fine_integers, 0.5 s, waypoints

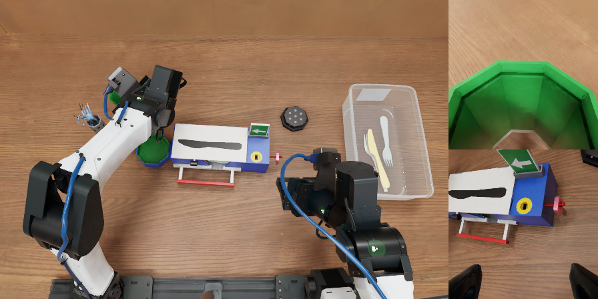R 223 -174 200, 56 39 -73, 11 -91 -41, 64. L 465 218 141, 54 60 -59, 78 -62 7, 75. Camera 53 -32 861, 35 1 -94, -1 -100 -1
22338,-17441,20049,-25740,350,-8340,6432,46497,21763,14083,-22657,-11368,-12027,7537

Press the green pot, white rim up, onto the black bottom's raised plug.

23387,-9447,19049,-23097,2773,-7408,8157,42978,18784,18083,-24526,-14676,-11988,3410
